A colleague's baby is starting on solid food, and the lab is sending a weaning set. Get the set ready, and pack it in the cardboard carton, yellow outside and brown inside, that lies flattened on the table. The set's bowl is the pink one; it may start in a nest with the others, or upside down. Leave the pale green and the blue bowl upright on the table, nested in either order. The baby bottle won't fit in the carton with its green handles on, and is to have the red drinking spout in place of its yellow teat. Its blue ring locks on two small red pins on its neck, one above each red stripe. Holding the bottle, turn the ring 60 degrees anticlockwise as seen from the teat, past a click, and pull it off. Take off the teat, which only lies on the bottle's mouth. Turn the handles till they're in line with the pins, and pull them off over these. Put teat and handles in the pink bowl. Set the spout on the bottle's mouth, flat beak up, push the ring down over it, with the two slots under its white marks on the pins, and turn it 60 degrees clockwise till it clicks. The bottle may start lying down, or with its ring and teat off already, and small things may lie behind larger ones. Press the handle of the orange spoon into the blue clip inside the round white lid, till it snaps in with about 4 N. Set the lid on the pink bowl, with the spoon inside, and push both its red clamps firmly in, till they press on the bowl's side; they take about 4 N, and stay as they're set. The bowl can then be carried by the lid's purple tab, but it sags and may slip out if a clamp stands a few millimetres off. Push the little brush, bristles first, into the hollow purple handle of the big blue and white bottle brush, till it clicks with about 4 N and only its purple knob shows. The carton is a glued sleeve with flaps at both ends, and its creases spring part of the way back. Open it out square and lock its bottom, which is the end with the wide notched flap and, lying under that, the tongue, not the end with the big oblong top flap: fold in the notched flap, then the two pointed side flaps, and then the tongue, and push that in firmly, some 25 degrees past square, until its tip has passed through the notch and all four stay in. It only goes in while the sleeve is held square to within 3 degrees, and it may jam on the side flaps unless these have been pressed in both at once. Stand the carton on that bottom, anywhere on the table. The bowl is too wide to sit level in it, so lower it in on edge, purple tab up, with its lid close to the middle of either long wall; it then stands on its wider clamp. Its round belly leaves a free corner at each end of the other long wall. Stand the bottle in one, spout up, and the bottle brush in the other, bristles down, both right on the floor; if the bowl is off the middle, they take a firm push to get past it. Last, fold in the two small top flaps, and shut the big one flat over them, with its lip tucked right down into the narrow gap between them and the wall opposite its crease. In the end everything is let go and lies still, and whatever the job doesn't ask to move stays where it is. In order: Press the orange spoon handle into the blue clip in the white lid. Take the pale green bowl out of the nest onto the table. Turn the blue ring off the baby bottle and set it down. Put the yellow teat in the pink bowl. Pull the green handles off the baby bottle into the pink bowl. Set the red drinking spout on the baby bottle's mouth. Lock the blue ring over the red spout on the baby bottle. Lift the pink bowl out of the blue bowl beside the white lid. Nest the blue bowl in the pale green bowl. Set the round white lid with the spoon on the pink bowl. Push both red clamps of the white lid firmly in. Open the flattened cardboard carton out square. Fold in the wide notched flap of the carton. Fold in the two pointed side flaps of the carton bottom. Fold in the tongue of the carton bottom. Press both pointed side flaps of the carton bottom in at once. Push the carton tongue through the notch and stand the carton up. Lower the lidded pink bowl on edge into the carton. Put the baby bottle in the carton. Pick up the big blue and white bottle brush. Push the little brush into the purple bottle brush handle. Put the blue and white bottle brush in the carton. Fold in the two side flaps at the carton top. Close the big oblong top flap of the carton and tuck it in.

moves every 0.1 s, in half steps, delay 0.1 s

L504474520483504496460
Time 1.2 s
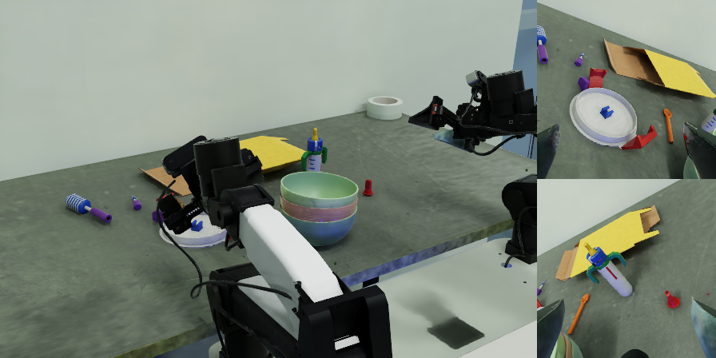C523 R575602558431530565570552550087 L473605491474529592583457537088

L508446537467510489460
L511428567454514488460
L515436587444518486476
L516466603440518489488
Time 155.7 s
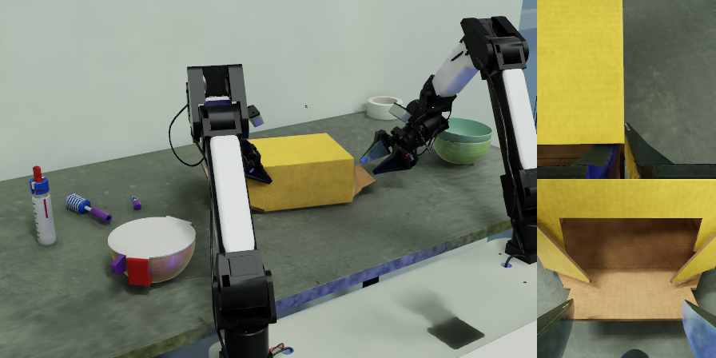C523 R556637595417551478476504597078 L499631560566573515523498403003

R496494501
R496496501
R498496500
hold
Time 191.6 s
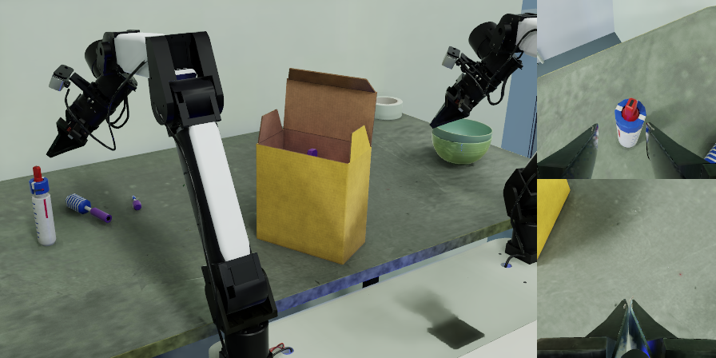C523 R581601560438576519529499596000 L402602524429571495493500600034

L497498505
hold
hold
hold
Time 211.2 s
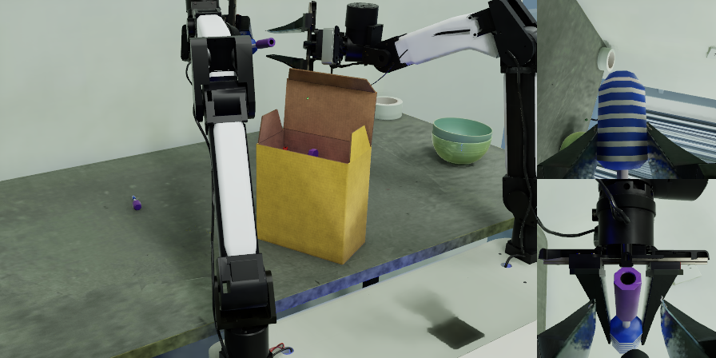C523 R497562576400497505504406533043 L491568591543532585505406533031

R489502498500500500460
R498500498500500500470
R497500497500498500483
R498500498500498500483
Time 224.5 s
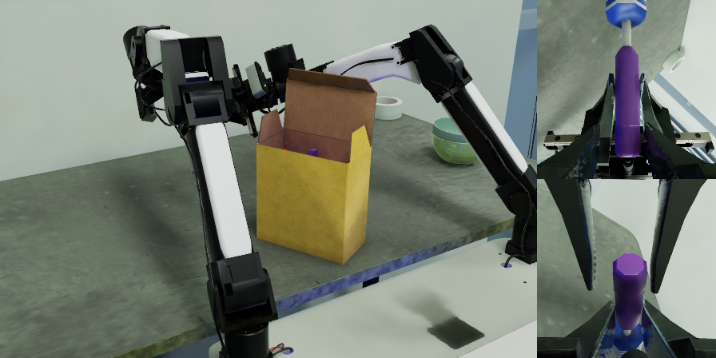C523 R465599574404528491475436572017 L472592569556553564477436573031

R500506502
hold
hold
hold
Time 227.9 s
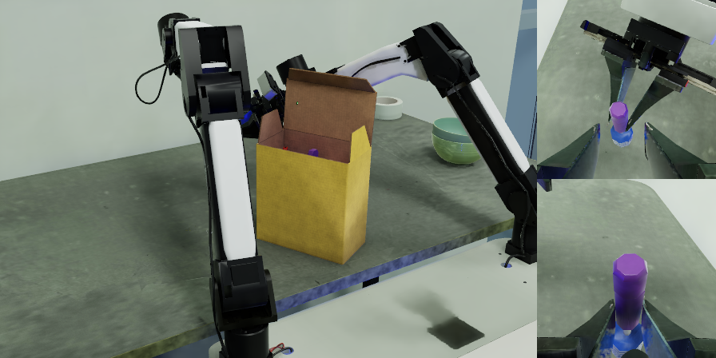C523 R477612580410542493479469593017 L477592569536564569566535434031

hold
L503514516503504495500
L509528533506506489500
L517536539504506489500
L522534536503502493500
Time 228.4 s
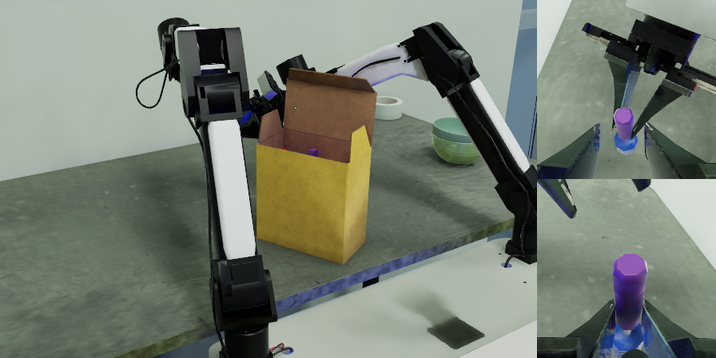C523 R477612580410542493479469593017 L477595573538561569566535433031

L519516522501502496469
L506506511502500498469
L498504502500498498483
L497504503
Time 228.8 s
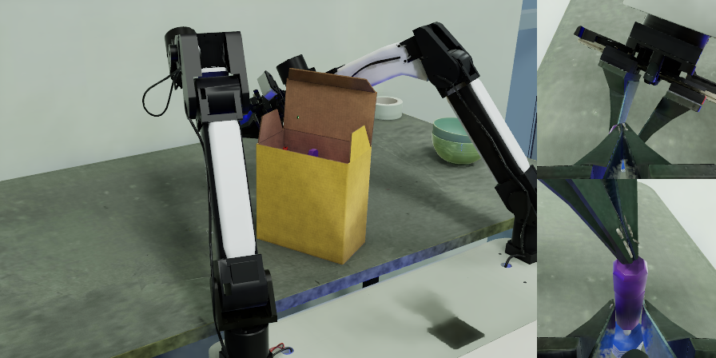C523 R477612580410542493479469593017 L480598576540560570565535433000

L498504500
hold
hold
hold
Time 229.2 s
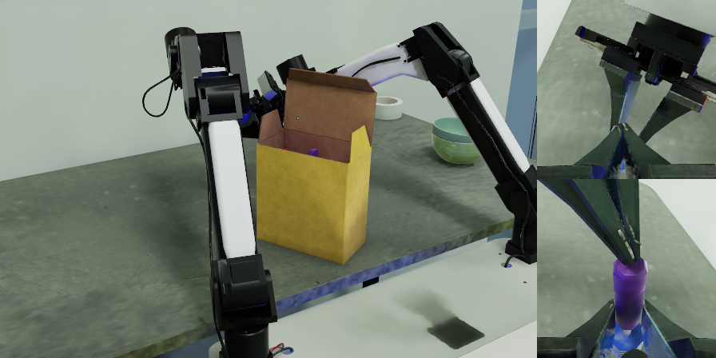C523 R477612580410542493479469593017 L480598577540559570566535433000

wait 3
L500502500498500500532
L500502500500500500532
L500502500500500500522
hold
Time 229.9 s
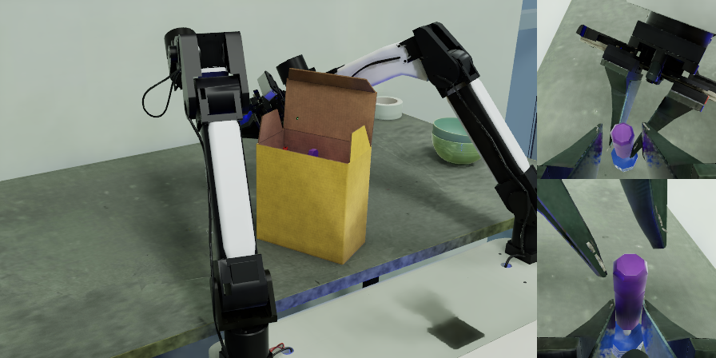C523 R477612580410542493479469593017 L480598577540559570566534433030

hold
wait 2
L499510506498500500500
L501520514497500503500
L500518510497500503469
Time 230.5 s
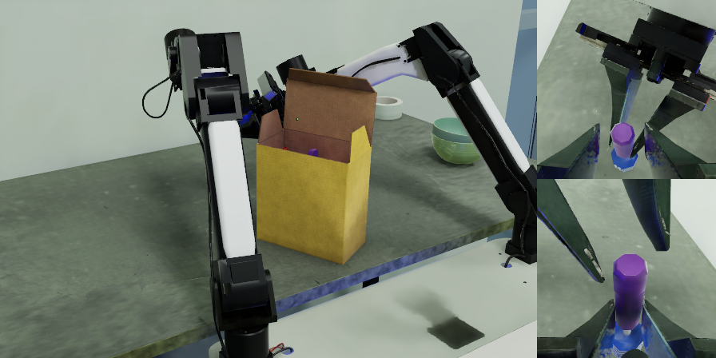C523 R477612580410542493479469593017 L479599577540560570566534433031

L503508503498500500469
L502500500500500500483
L502500500500500500484
L502500500500500500484
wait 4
R500500500500500500518
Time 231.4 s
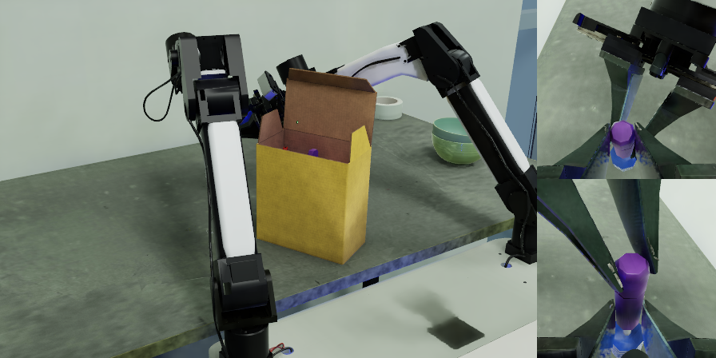C523 R477612580410542493479469593017 L479601578539561569566533433017

R500500500500500500518
R500502500500500500514
R502506500 L500496500
R502508500 L500496500
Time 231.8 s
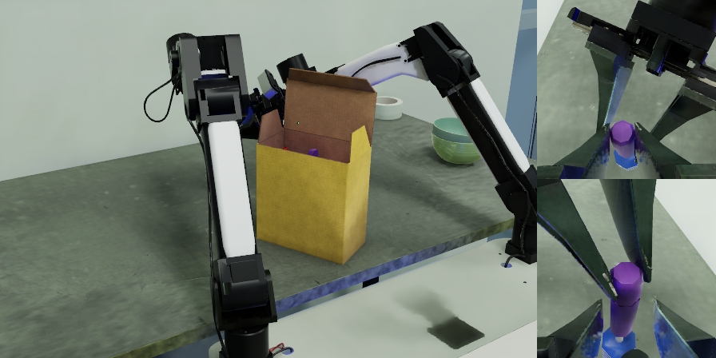C523 R477611580409541493479468592033 L480602578539561569566533433017

R502508500 L500496500
R502506500 L500496500
R525494501 L500496500
R550482503
R563468509 L500496502
R565466508
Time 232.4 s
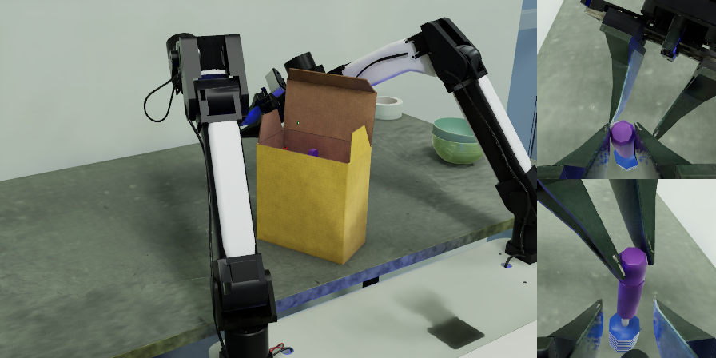C523 R483609580409542493479469593033 L480601578539561569566533433017

R539484502
R514496499
R503504497
R502504500
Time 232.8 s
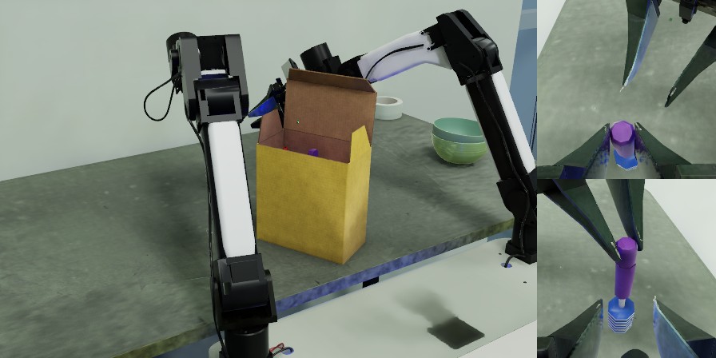C523 R489606581409541494479469593033 L480601578539561569566533433017

hold
hold
R531494510499504494500 L506484472496496501490
R562486519498510490500 L512466442492494502490
R594476528495516487500 L518444414489490505490
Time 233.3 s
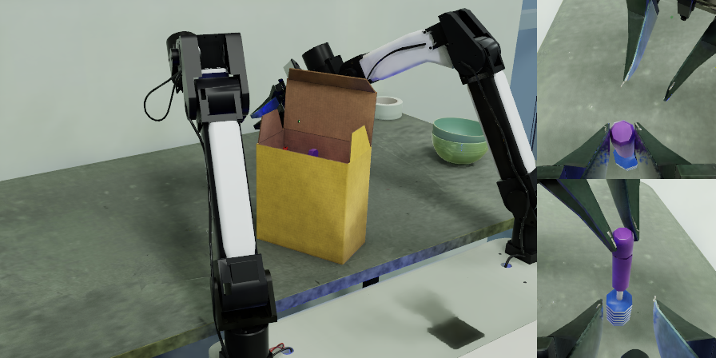C523 R493605582410544494480470593033 L480599575539562568567532433017

R611474531495520485500 L521438401485486507490
R620480525492522483500 L522442393483484506490
R622482516492522483500 L519444391481482506490
R624488506490520482500 L519446389485482505490
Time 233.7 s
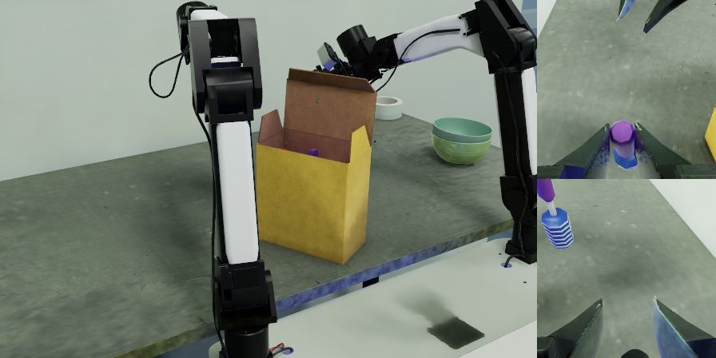C523 R514599587414551503489475596033 L485585557532568566570530436017

R624490497490522482500 L518446387487480505490
R624496485488522482500 L517444390490478502490
R624498477488522484500 L517442392494476501490
R622502467488522484500 L527438398498476498490
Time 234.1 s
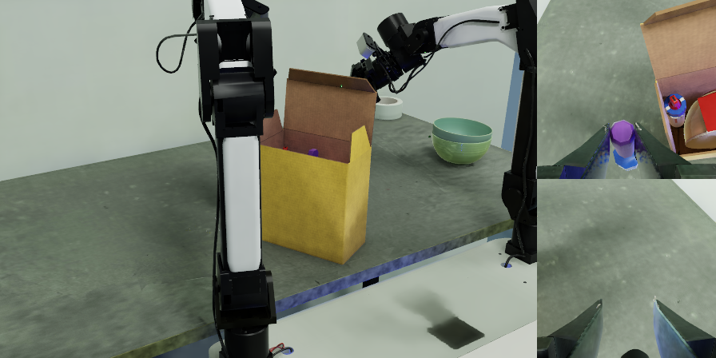C523 R538596586421560511501482598033 L490572536524571566576528442017

R620506459488522482500 L534434404503478493490
R616510448486522483500 L563438431500490484490
R612516441484522485500 L586442454499502478490
R605520430482522485500 L610474478488518474490
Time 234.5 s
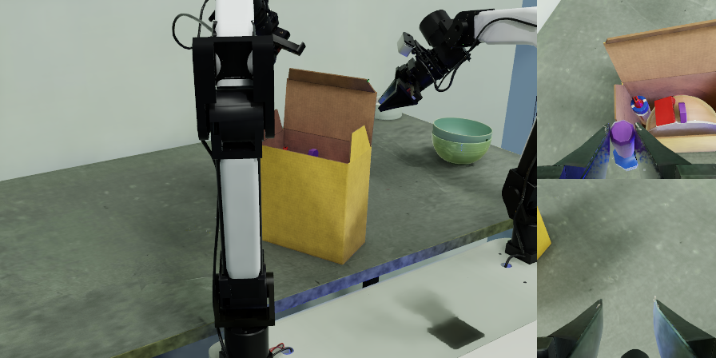C523 R560597577429568517514489598033 L501559520524569569582524448017

R600524423482522485500 L620496488480530476490
R584524426483518487500 L611512494479534478490
R569524434486516491500 L597512495482532482490
R538516461492508493500 L553504497490518490490
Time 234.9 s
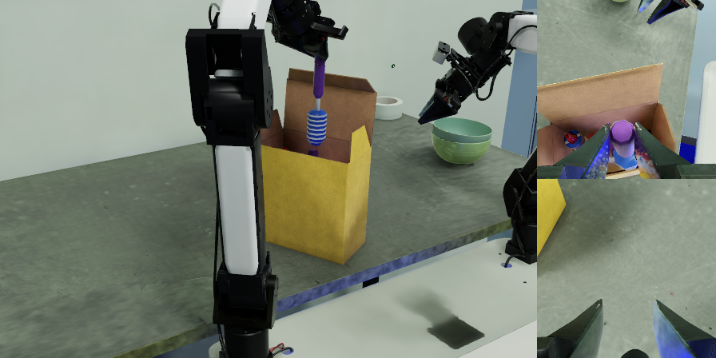C523 R578600564437575519527498596033 L522558519547570554572505431017

R515506482 L520500496497506497490
R504500499 L499498496
hold
hold
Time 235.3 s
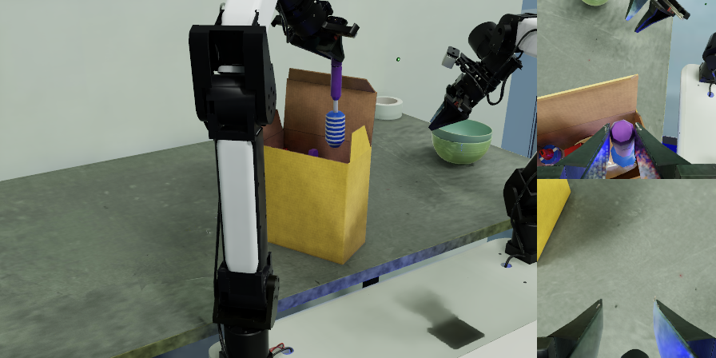C523 R581601560438576519529500596033 L527558518552570549568500427017

hold
hold
hold
hold
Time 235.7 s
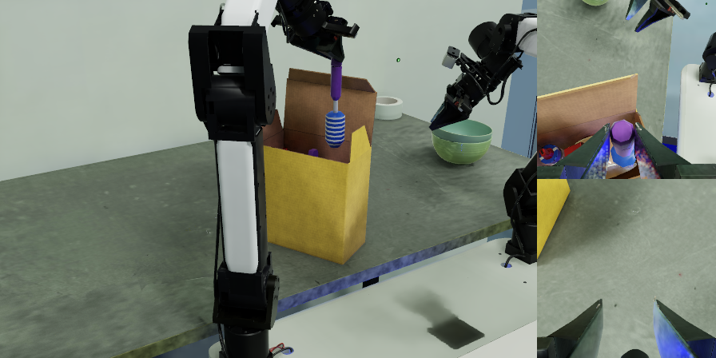C523 R581601561438576519529499596033 L527558518552570549568501427017

hold
hold
hold
L517518513500496498490
L536534523502494498490
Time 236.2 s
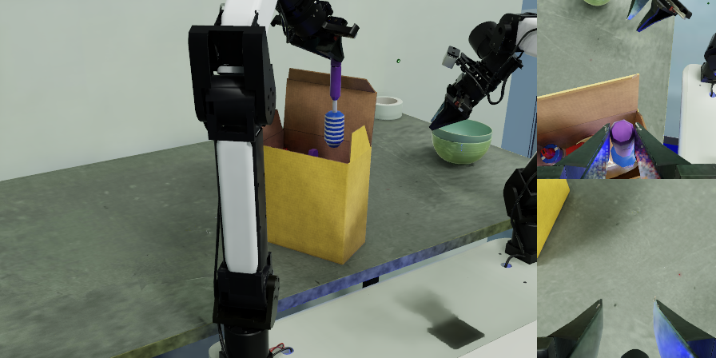C523 R581601561438576519529499596033 L527559518551570550569501427017

L539550528503494495490
L530558526506494490490
L521562522506498490490
L517562521508502490490
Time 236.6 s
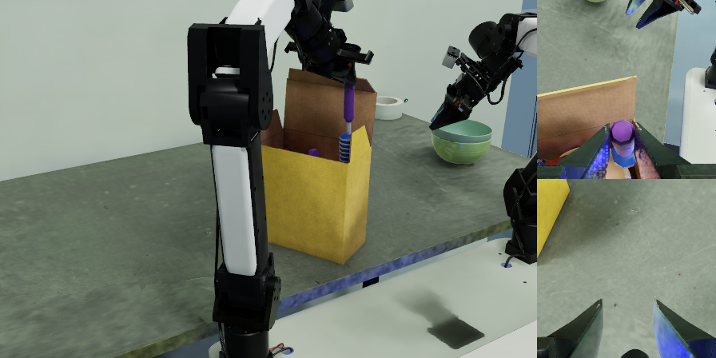C523 R581601561439576519529499596033 L534571522552569551571499429017

L516564519507516492490
L516564519503526495490
L513566513503544497490
L512572508502556500490
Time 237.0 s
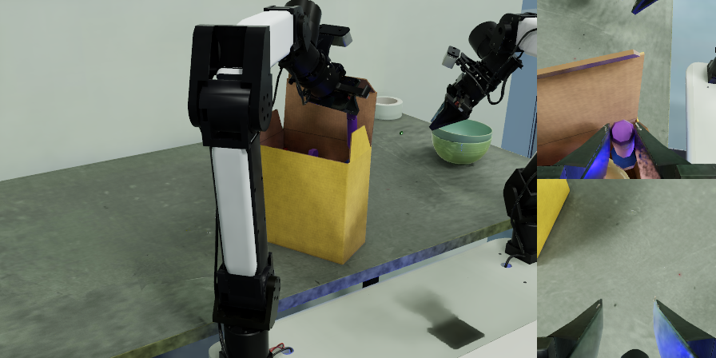C523 R581601561439576519529499596033 L536585525559567546563498423017

L510570500504556499490
L505570495504552499490
L503556493505536497490
L501550494503524495490
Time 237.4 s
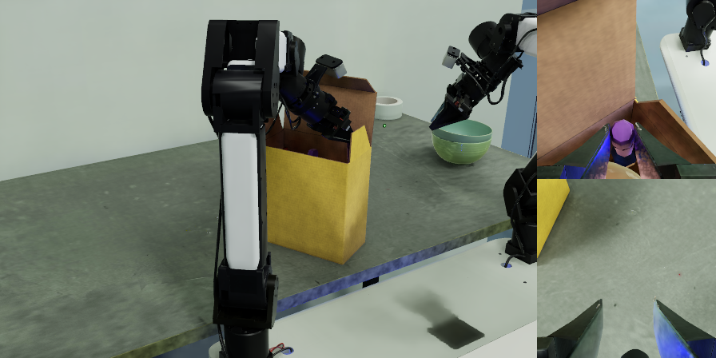C523 R581601561439576519529499596033 L537599527570566527537498407017

L501538496502512498490
L502532498500506498490
L502516498
L502506500
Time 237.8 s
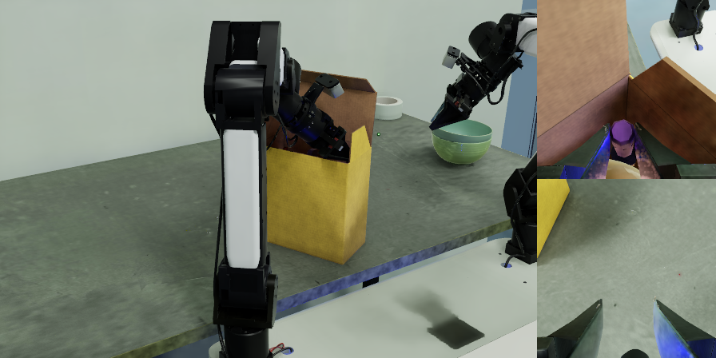C523 R581601561439576519529499596033 L537605526572565523531499405017

L500506498
L499506496
L499506496
L499506496
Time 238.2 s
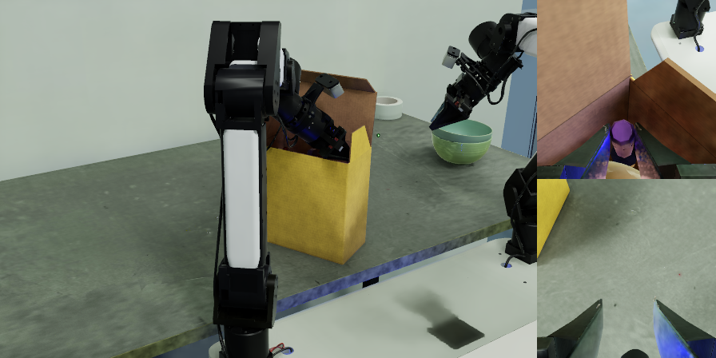C523 R581601561439576519529499596033 L537605526573565523531500405017

L499506496
L500506498
L500506498
L498506498
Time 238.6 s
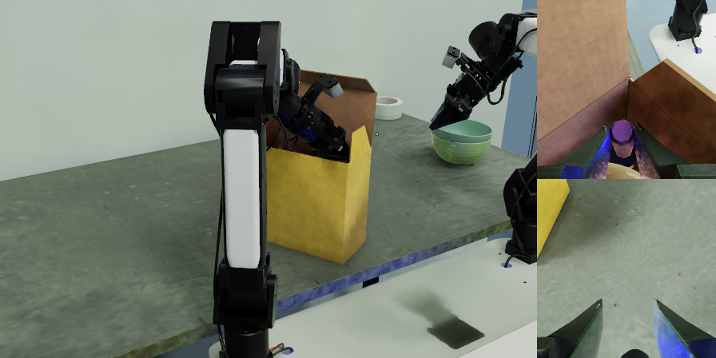C523 R581601561439576519529499596033 L537605526574564523530499405017

L498506498
L498506498500500502514
L498506498500500502509
L498506498498500502506
L499506494
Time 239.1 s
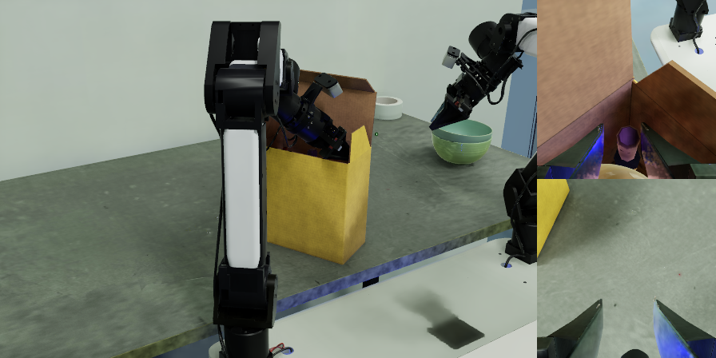C523 R581601561439576519529499596033 L537605527574563523530500404026

L499506496
L499506496
L495478495498492511500
L491450496498486519500
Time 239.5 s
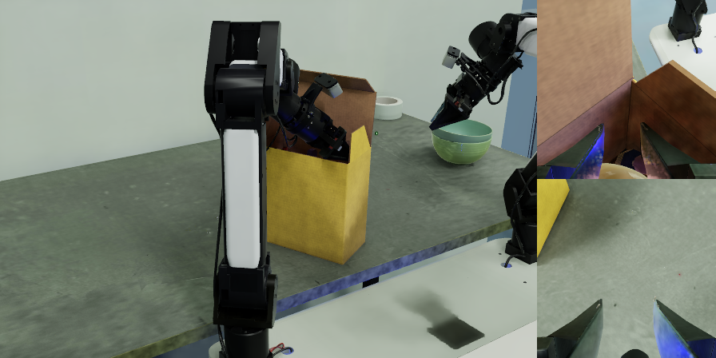C523 R581601561439576519529499596033 L537605526573565523530500405025

L482418494499468513500
L476402493500452502500
L457414481500446498500
L442428470501448496500
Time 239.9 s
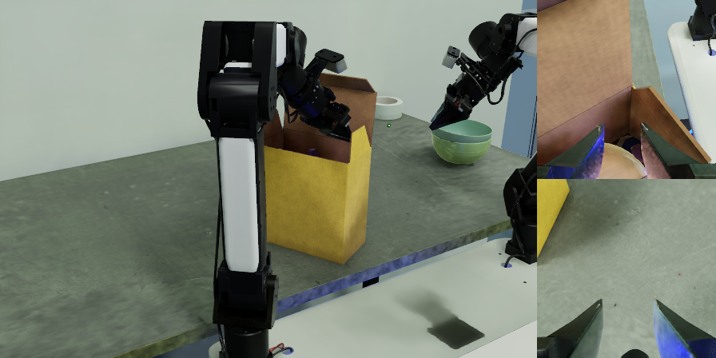C523 R581601561439576519529499596033 L533593524561571535548502413025

L429452458499456496500
L426466453501462496500
L427484448501470496500
L427494446503474497500
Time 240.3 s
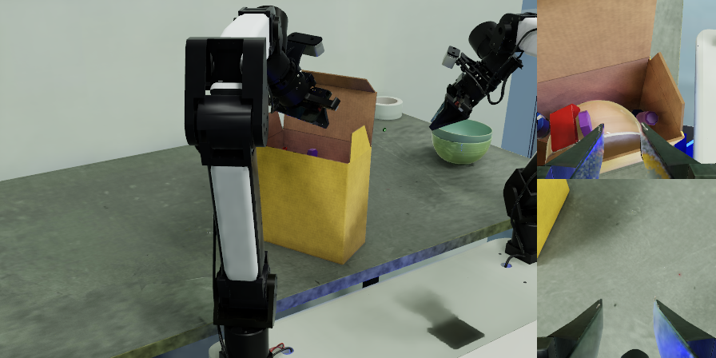C523 R581601561439576519529499596033 L519586515550571550570501428025

L436498451503480497500
L445496455503484497500
L474490475505492497500
L496488491505498497500
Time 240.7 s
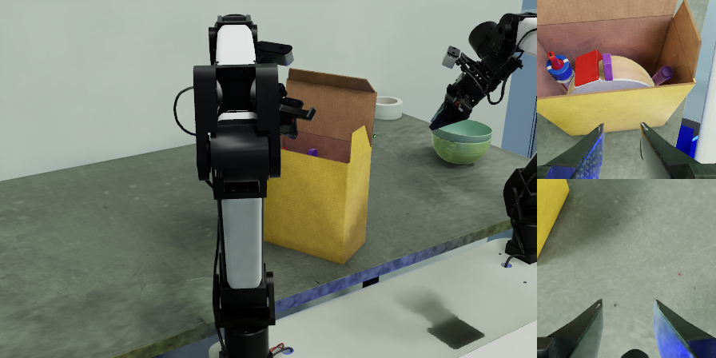C523 R581601561439576519529499596033 L506588505541572555579501439025

L504486501505502495500
L505484503505502495500
L505484503507502496500
L505482503507500496500
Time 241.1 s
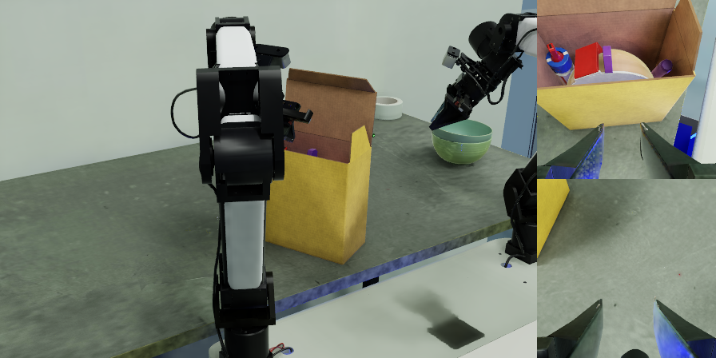C523 R581601561439576519529499596033 L506588504542573555579500439025

L503484505507500496500
L503490503
L502492502
L500496502
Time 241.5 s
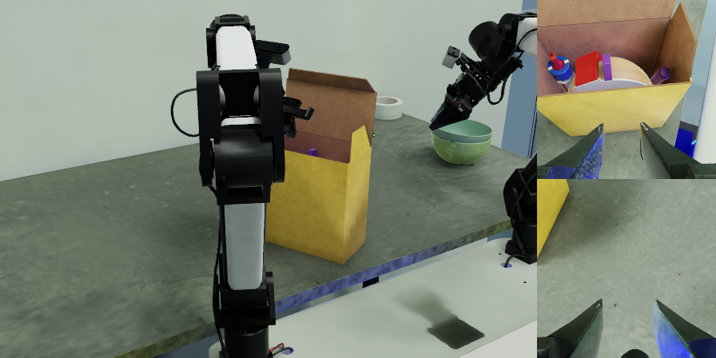C523 R581601561439576519529499596033 L506587504543570557579501439025

hold
hold
hold
L525508511487508505475
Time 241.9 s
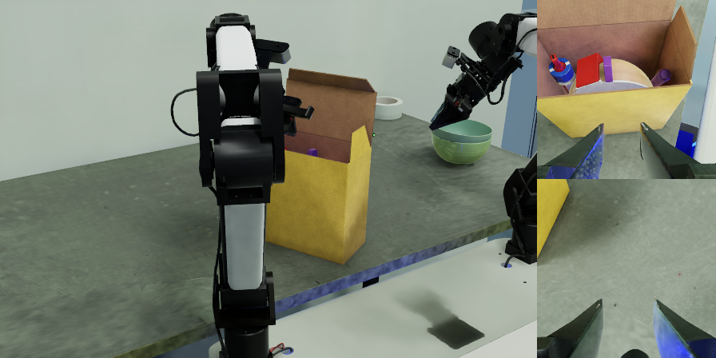C523 R581601561439576519529499596033 L506586505543570557579501439025

L549516520475514508475
L561532526464518512489
L563540527458520513500
L559546524455520512500
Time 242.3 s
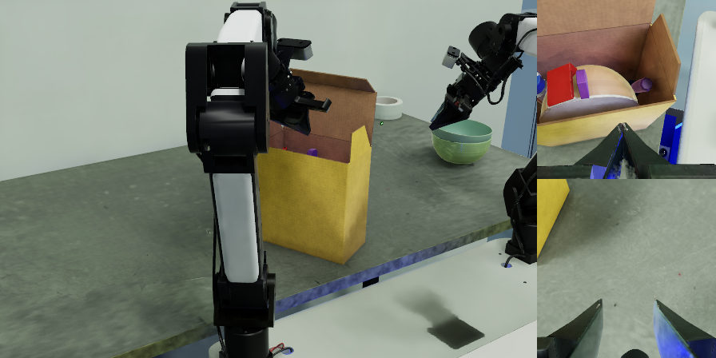C523 R581601561439576519529499596033 L517588510546579540572493431000

L553552517455520508500
L539552508461516509500
L531550501467514507500
L523546495475510506500
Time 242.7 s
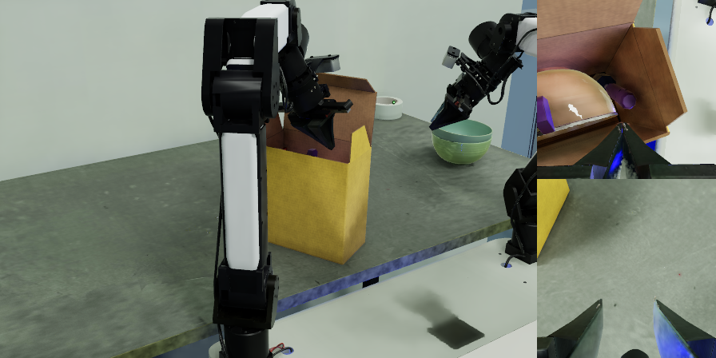C523 R581601561439576519529499596033 L527597515545588513564478427000

L519546494479508505500
L511530494486504503500
L505512493494502501500
L501504494
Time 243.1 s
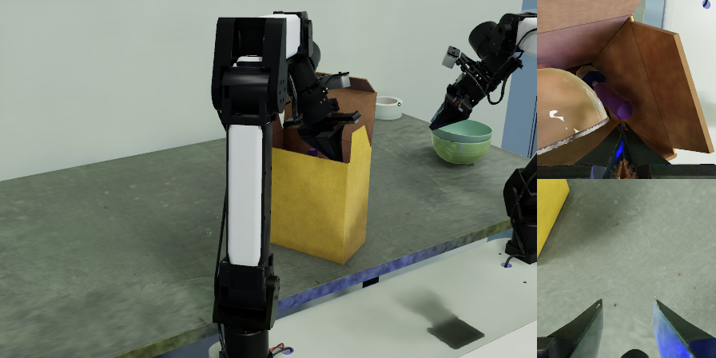C523 R581601561439576519529499596033 L530604515543590502562472427000

L499504494
L499504494
L499504494
L499504494
L499502496
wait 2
